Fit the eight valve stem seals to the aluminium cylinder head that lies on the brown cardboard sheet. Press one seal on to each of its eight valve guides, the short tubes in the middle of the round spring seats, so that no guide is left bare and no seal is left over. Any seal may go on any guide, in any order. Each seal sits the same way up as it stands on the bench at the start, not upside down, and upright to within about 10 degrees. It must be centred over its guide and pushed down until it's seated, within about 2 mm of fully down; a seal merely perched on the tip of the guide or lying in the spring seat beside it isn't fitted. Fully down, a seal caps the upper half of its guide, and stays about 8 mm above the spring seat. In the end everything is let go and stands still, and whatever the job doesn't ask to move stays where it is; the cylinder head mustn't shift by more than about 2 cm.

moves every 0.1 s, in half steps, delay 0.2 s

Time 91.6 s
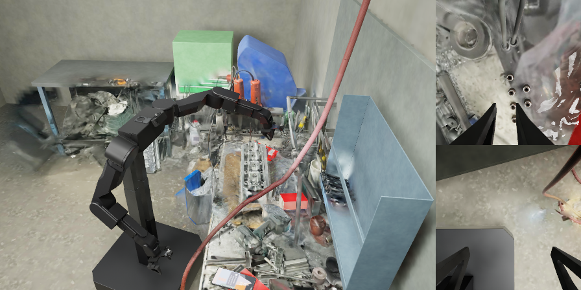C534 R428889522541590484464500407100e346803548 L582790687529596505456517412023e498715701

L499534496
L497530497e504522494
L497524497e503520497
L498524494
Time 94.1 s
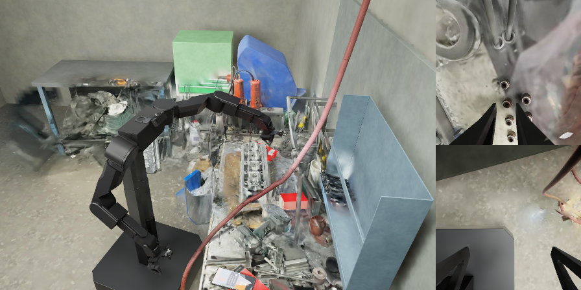C534 R428889522541590484464500407100e346803548 L582799686528596505455518412023e499721699

L500512500
L500512500
L498506501
L499502503
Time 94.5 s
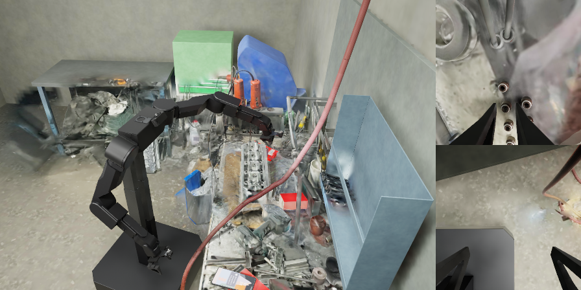C534 R428889522541590484464500407100e346803548 L582801686528596505455518412023e500722698

hold
hold
L500500504500500500495
L498500507500500500495
L498500507503500501492
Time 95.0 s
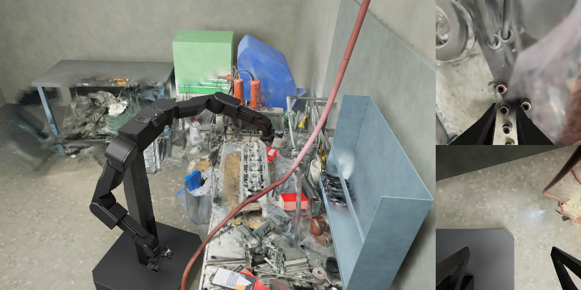C534 R428889522541590484464500407100e346803548 L582802686527596505455518412023e500722698

L498500507503500501492
L500498504500500500493
L499498503500500500495
L499500503500500500495
